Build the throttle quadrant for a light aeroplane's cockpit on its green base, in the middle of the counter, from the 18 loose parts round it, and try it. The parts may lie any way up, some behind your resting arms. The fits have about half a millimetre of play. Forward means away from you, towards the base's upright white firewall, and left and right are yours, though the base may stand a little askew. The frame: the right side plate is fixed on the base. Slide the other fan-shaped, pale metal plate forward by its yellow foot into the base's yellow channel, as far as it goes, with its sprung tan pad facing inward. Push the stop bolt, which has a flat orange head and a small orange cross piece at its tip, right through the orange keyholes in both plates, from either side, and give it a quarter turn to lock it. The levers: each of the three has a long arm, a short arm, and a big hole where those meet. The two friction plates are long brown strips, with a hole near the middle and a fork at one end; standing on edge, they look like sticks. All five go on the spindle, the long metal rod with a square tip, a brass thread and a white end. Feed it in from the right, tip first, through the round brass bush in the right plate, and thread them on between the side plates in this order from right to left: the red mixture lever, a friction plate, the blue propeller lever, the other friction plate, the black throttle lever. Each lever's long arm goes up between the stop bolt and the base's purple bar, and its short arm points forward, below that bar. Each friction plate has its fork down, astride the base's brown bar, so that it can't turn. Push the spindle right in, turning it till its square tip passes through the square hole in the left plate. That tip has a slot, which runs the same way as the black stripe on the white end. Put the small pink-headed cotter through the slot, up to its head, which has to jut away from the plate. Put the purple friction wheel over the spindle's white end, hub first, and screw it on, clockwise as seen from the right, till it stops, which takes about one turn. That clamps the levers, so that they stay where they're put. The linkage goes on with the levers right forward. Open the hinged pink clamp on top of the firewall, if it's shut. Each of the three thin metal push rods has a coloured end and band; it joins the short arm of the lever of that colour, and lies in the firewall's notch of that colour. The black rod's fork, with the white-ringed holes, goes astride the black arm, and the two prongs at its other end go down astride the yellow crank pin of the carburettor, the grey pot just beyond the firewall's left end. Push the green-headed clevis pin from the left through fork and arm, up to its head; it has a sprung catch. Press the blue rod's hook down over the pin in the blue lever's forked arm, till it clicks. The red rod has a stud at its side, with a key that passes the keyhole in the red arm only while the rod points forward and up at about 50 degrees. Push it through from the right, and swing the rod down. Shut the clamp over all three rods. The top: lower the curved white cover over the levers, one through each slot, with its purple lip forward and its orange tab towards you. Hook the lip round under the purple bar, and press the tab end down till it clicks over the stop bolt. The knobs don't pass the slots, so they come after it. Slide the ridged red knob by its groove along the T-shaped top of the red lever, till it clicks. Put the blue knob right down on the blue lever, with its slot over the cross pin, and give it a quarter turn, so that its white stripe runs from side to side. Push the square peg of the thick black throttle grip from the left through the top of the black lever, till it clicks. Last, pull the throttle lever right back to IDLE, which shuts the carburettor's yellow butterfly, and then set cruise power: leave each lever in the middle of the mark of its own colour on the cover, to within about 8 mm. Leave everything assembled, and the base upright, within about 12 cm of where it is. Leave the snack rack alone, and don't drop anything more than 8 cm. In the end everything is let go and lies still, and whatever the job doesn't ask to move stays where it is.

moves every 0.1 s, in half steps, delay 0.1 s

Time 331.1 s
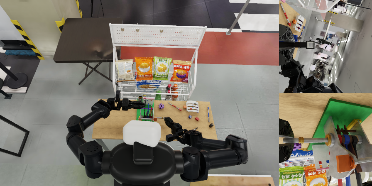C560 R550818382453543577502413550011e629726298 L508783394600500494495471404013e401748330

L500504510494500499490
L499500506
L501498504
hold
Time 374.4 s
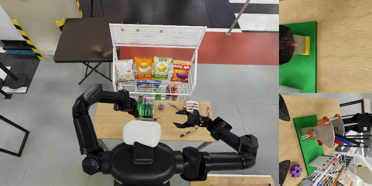C560 R561800375417546532536499593080e632715293 L495812383527596501505497600011e426690354

L502512498e492520503
L500500500
hold
hold
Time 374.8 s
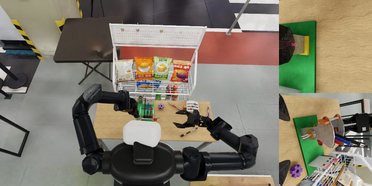C560 R561800375417546532536499593080e632715293 L495813384527596501505497600011e425692354

hold
L500502498
L500504498
L500504498
L499504496
L500504498
L500504498
L500504498
L500504498e496512501
L500504498e496512501
L500504498
L500504498
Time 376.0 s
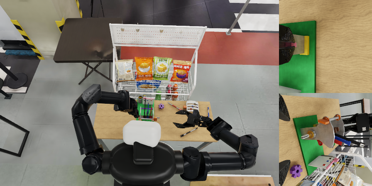C560 R561800375417546532536499593080e632715293 L495813384527596502505497600011e424693354

L500504498
L500504498
L500504498
L500506498
L499508496
L499508496
L500500500
hold
L498500500
L498500500
L500502498
L499504494
L497504496
L497504496
L497504496
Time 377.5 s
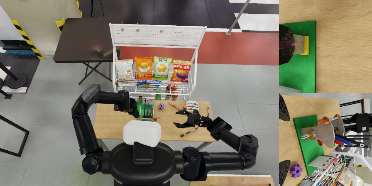C560 R561800375417546532536499593080e632715293 L495813384527596502505497600011e424693354

L498504498
L498502498
L498502500
Le494510501
L500504500e494512501
hold
L502502500
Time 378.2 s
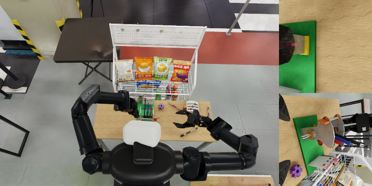C560 R561800375417546532536499593080e632715293 L495813384527596501505497600011e423694354

L502502498
L502504498
L502504498
L501504496
L499502496
L499502496
L499502496
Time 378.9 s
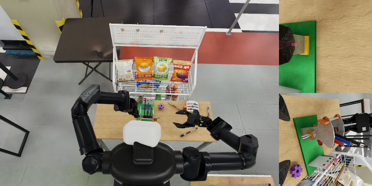C560 R561800375417546532536499593080e632715293 L495813384527596502505497600011e423694354

L500502498
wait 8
L500504498
L500506498
L500506498
L500500500
hold
hold
hold
L500502498
L499504496
L497504496
L497504496
L498504498
L496504501
L498504500
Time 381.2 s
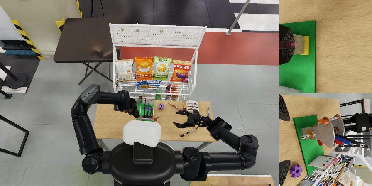C560 R561800375417546532536499593080e632715293 L495813384527596502505497600011e423694354

L498504502
L500504502
L500504502
L502504500
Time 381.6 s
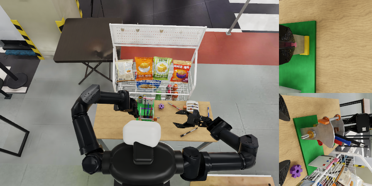C560 R561800375417546532536499593080e632715293 L495813384527596501505497600011e423695354

L504504499
L504504497
L504504497e494512499
L501504496e492512499
L501504494
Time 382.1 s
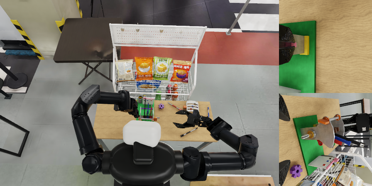C560 R561800375417546532536499593080e632715293 L495813384527596502505497600011e423695354

L499504496
L499504496
L499504496
L500504498
L500504498
L500504498
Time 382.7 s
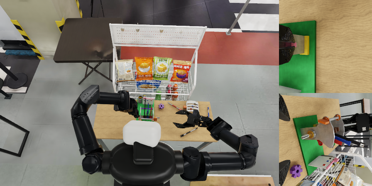C560 R561800375417546532536499593080e632715293 L495813384527596502505497600011e422696354

L500504498
L500504498
L500504498
L500504498
L500504498
L500504498
L500506498
L499506496
L499506496
L500500500
hold
L500498500
hold
L499500496
L497504494
L497502494
L495502497
L496502499
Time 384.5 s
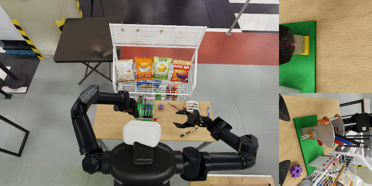C560 R561800375417546532536499593080e632715293 L495813384528596502505497600011e422696354

L496502501
L496502503
L496502503
L498502502
L501502504
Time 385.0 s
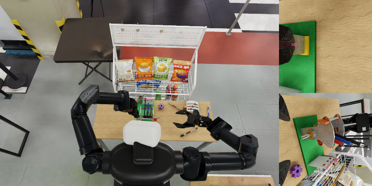C560 R561800375417546532536499593080e632715293 L495813384528596501505497600011e422696354

L502502502
L504502499
L504502499
L504502497
